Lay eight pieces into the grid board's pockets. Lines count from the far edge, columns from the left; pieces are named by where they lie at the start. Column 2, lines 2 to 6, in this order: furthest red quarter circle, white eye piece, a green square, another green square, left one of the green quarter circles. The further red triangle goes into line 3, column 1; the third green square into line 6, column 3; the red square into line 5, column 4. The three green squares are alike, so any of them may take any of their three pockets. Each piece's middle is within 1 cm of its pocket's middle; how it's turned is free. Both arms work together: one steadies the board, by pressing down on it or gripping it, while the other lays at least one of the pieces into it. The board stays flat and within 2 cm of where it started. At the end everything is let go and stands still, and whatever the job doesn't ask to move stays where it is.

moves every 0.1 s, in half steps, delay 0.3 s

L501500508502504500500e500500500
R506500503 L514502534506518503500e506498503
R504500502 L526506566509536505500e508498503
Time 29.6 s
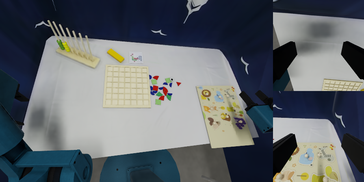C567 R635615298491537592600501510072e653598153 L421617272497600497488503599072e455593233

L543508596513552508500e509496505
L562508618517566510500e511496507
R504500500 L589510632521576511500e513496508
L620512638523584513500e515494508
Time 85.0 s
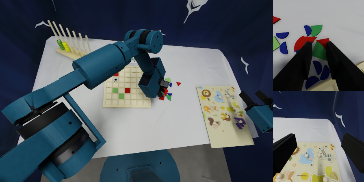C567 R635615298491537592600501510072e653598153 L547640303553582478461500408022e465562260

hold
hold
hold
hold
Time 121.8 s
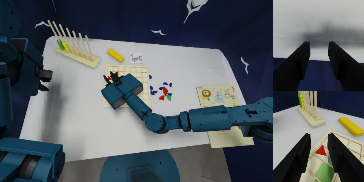C567 R484635319445541573580501560027e595572264 L430622298499600500512500401029e438590238

R505500495e504506499
R516496484500506500500e515518494
R533490474498512502500e530532486
R552482468496516503500e547546480
R578472475494522503500e558556473
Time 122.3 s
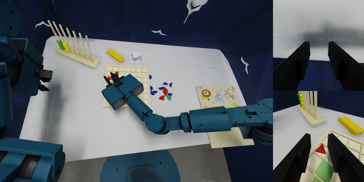C567 R486635318446541574581500559027e598575263 L430622298499600500512500401029e438590238

R604462487494528501500e565560464
R626460493492532501500e568560456
R647462504490536499500e566556452
R656466509490538497500e562548451
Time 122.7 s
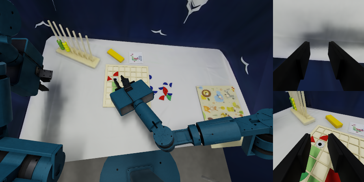C567 R502627313458542581589502545026e608585257 L430622298499600500512500401029e438590238

R650478508491534495500e554540454
R622486505493526495500e543530463
R572494501495514495500e525516479
R524500499e509506493
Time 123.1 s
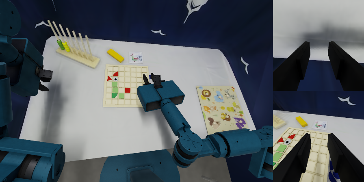C567 R534620315482548586598501519026e620595248 L430622298499600500512500401029e438590238

R506500501
hold
hold
hold
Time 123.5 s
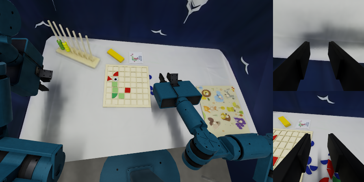C567 R544619315489551586599500513026e625598244 L430622298499600500512500401029e438590238

hold
hold
hold
hold
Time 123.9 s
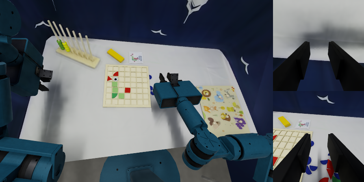C567 R544619315489551586599500513026e625598244 L430622298499600500512500401029e438590238

hold
hold
hold
hold
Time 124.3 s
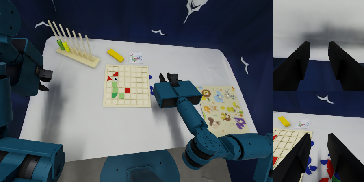C567 R544619315489551586599500513026e625598244 L430622298499600500512500401029e438590238

hold
hold
